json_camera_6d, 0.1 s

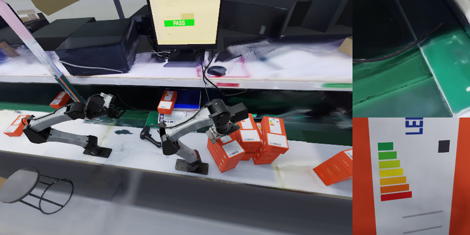R 235 87 752, 31 43 85, 86 -51 -5, 98. L -368 -58 949, 47 -22 86, 86 33 -39, 98. Camera 905, -10 -63 -77
{"right": {"position": [0.235, 0.087, 0.752], "rotation": [-0.414, -0.743, 0.525, 0.857, -0.513, -0.050], "gripper": 0.098}, "left": {"position": [-0.368, -0.058, 0.949], "rotation": [0.195, -0.919, -0.341, 0.862, 0.327, -0.387], "gripper": 0.098}}

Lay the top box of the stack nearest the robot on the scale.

{"right": {"position": [0.239, 0.092, 0.758], "rotation": [-0.395, -0.752, 0.528, 0.877, -0.479, -0.025], "gripper": 0.098}, "left": {"position": [-0.368, -0.058, 0.949], "rotation": [0.195, -0.919, -0.342, 0.862, 0.326, -0.387], "gripper": 0.098}}
